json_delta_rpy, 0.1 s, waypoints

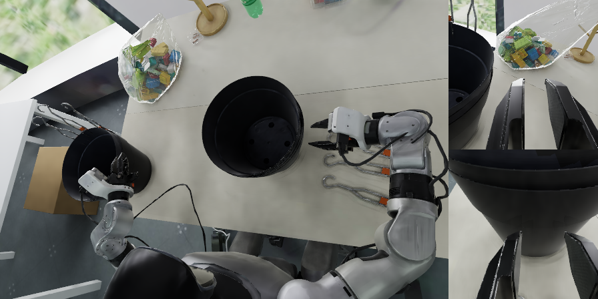R 328 -120 136, 5 95 -31, 100 -5 0, 34. L 235 349 246, 87 45 -20, 48 -86 15, 16. Camera 155 -204 718, 20 46 -87, 13 -89 -44

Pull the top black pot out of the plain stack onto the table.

{"right": {"position": {"x": 0.0, "y": -0.3, "z": -0.2}, "rotation": {"roll": 0.4, "pitch": 0.1, "yaw": 0.4}}, "left": {"position": {"x": 28.7, "y": -42.4, "z": -14.4}, "rotation": {"roll": -1.4, "pitch": 1.5, "yaw": -9.5}}}
